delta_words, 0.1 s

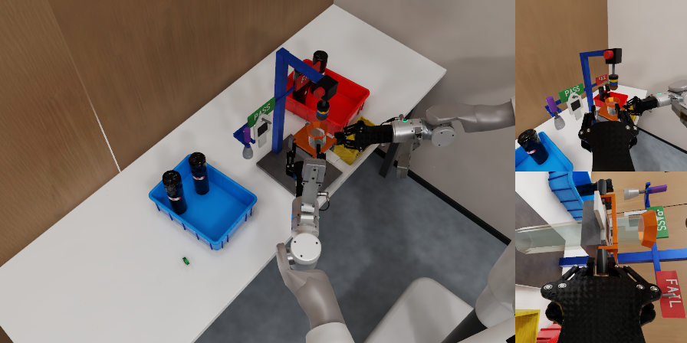R 213 1026 771, -99 14 -2, -15 -98 14, 16. L 114 915 658, 6 0 100, 100 0 -6, 48. Camera 1183, 0 84 55, 100 0 0

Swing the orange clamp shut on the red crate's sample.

R down 11 tipaway 1 tipleft 1 open 1 L down 1 tipaway 0 open 1
